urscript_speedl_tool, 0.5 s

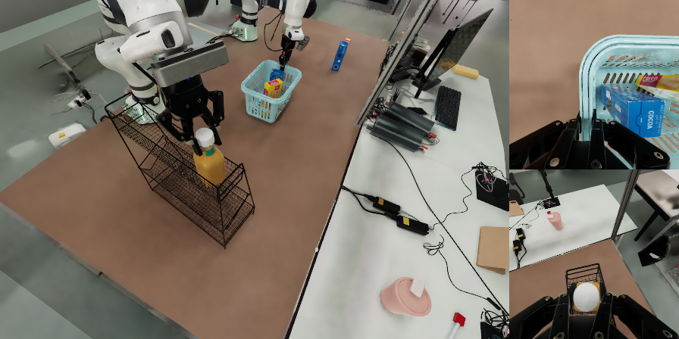R -73 365 321, 33 86 -38, -75 -1 -66, 43. L 209 700 1204, -4 100 -8, -45 -9 -89, 19. Camera 865, 6 81 58, 100 -7 0

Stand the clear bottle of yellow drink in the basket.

speedl(in_tool([0.010, -0.001, -0.026, 0.00, 0.00, 0.00]), a=5) # right
rq_move(255) # right
speedl(in_tool([0.000, 0.000, 0.000, 0.00, 0.00, 0.00]), a=5) # left
rq_move(255) # left
